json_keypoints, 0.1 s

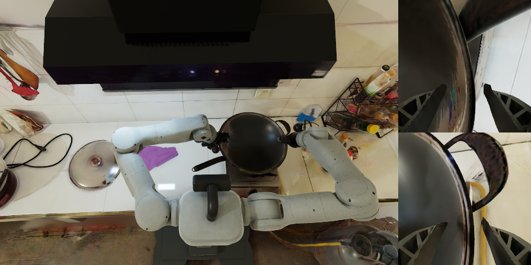R 401 -416 228, 42 20 -89, 2 -98 -21, 52. L 366 -92 229, 7 -47 -88, -14 87 -47, 56. Camera -131 46 1276, 48 -1 -87, -1 -100 1
{"right": {"points": [350.5, -440.5, 333.8, 400.1, -381.1, 235.2, 401.3, -451.9, 219.8]}, "left": {"points": [357.3, -35.5, 334.2, 360.7, -58.7, 210.6, 371.6, -124.7, 246.6]}}

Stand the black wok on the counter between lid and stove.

{"right": {"points": [353.4, -440.8, 331.3, 403.6, -401.2, 228.5, 404.1, -432.5, 221.7]}, "left": {"points": [357.1, -37.3, 329.0, 363.3, -77.7, 214.7, 368.6, -109.3, 231.9]}}
